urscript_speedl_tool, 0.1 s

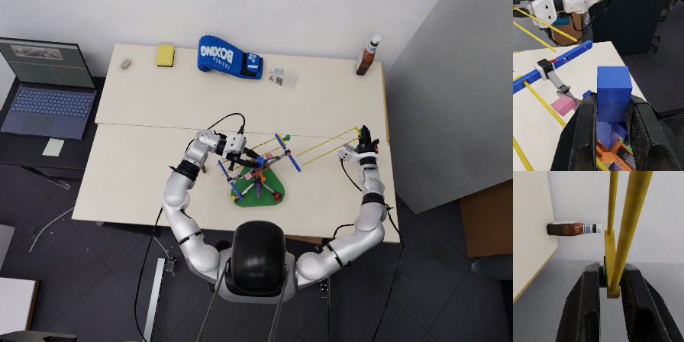R 365 862 450, 2 6 100, 0 -100 6, 14. L 17 833 322, 92 27 -29, -29 -3 -96, 19. Camera 1079, 1 94 33, 100 -1 0

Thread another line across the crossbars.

speedl(in_tool([0.000, 0.000, 0.000, 0.00, 0.00, 0.00]), a=5) # right
rq_move(255) # right
speedl(in_tool([0.000, 0.000, 0.000, 0.00, 0.00, 0.00]), a=5) # left
rq_move(255) # left
